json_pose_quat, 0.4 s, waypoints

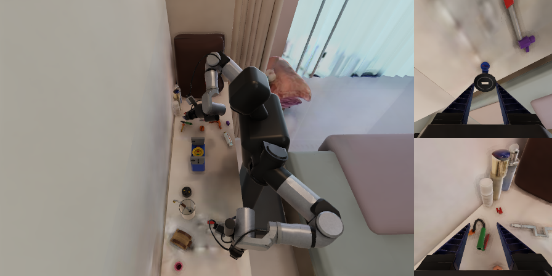R 371 -319 92, 63 -49 -61, -67 -74 -10, 65. L 93 457 65, 0 0 -100, -51 -86 0, 54. Camera 231 654 1118, 1 -61 -79, -100 -1 0
{"right": {"position": [0.371, -0.319, 0.092], "rotation": [0.117, 0.828, -0.342, 0.427], "gripper": 0.065}, "left": {"position": [0.093, 0.457, 0.065], "rotation": [0.001, 0.964, -0.264, -0.001], "gripper": 0.054}}

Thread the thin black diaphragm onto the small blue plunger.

{"right": {"position": [0.341, -0.387, 0.030], "rotation": [0.150, 0.808, -0.236, 0.518], "gripper": 0.055}, "left": {"gripper": 0.013}}
